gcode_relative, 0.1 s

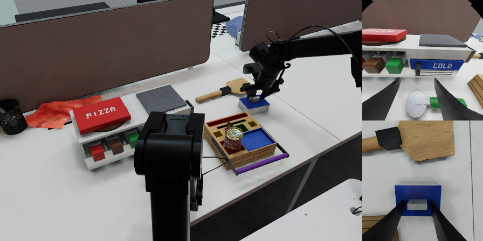R 477 -270 52, 30 -4 -95, -15 -99 -1, 54. L 397 154 77, 98 0 -21, 0 -100 -1, 68. Camera -113 349 631, 68 -35 -65, -45 -89 0

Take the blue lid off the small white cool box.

T1 G91 G1 X0.0 Y0.0 Z0.0 A0.0 B0.0 C0.0 S50.1
T2 G91 G1 X0.0 Y0.0 Z0.0 A0.0 B0.0 C0.0 S68.3
